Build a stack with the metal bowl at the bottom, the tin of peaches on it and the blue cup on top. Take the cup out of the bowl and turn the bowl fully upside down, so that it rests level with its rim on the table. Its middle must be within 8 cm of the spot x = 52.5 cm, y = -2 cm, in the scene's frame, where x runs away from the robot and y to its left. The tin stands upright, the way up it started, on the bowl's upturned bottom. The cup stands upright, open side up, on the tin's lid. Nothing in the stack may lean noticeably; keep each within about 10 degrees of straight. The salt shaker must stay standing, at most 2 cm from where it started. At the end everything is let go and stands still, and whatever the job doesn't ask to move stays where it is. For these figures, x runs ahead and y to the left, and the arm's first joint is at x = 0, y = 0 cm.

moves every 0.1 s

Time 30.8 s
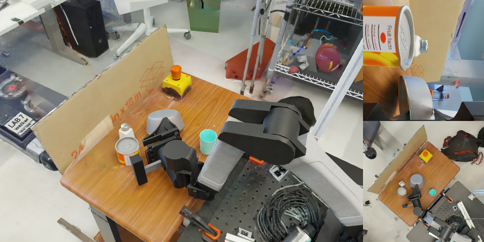C547 R490659395455511589492401508045

R499500502485499505511
R500505503483499505521
R500508503482499505512
R498509503482499506514
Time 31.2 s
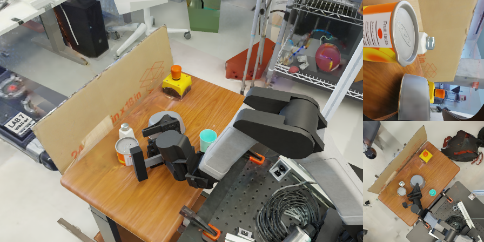C547 R492662395458529586489404527070

R494508503484499508500
R491507503486499509500
R489507502487498509500
R490506501489498508500
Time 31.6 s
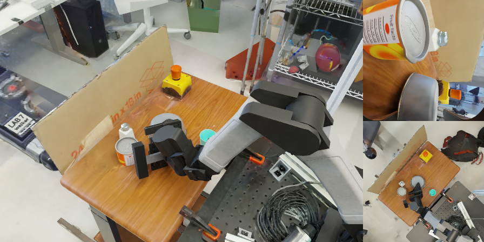C547 R493668395459542581491410542074

R490504500491498507500
R490502493494498506500
R490502486496497505500
R491502486497496504500
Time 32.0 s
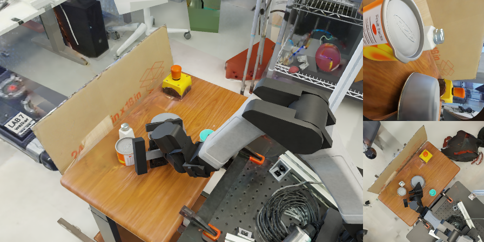C547 R493668395459544580495411546074

R493501483497496503500
R494500481498496502500
R497499482498497501500
R499499484
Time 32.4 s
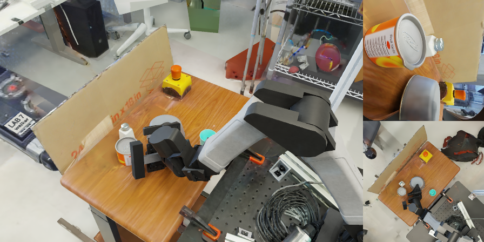C547 R491667391456544578496412547074

R501499486
R502499487
R503500487
R503500489
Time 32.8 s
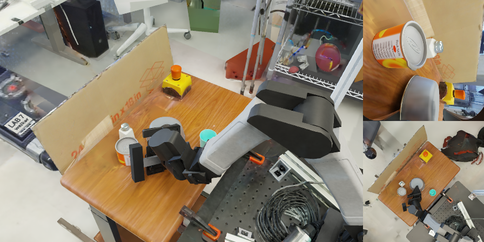C547 R491666388456544578497412548074

R502501492
R502501494
R502502495
R502502495
